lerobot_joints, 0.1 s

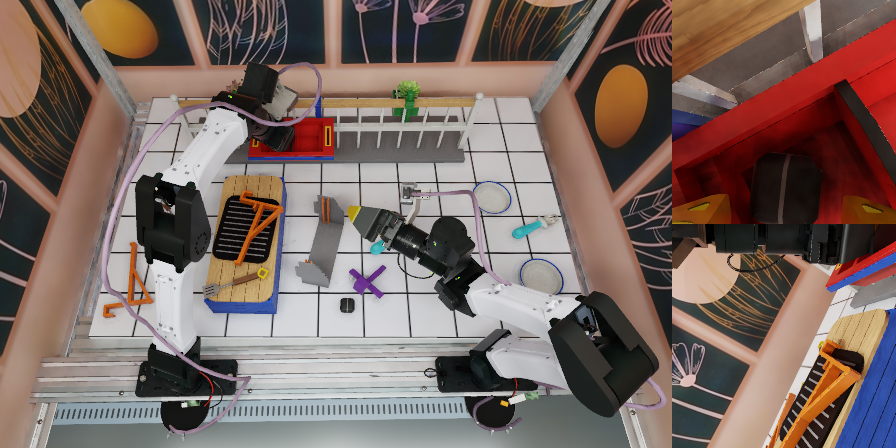R joints 35 67 20 47 -19 56, 264 -53 213, 59 81 -2, 44 -34 -83, 93. L joints -19 123 115 -48 -3 13, 520 136 152, 52 -13 -84, -47 -87 -16, 38. Camera -164 1 945, 48 0 -88, -1 -100 0
{"right_j1.pos": 35.1, "right_j2.pos": 67.3, "right_j3.pos": 20.2, "right_j4.pos": 46.6, "right_j5.pos": -18.6, "right_j6.pos": 55.6, "right_grip.pos": 100, "left_j1.pos": -19.0, "left_j2.pos": 123.4, "left_j3.pos": 114.6, "left_j4.pos": -48.5, "left_j5.pos": -2.6, "left_j6.pos": 12.5, "left_grip.pos": 40}

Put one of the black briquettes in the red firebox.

{"right_j1.pos": 35.1, "right_j2.pos": 67.3, "right_j3.pos": 20.2, "right_j4.pos": 46.6, "right_j5.pos": -18.6, "right_j6.pos": 55.6, "right_grip.pos": 100, "left_j1.pos": -18.9, "left_j2.pos": 123.3, "left_j3.pos": 114.9, "left_j4.pos": -48.9, "left_j5.pos": -2.6, "left_j6.pos": 12.7, "left_grip.pos": 40}
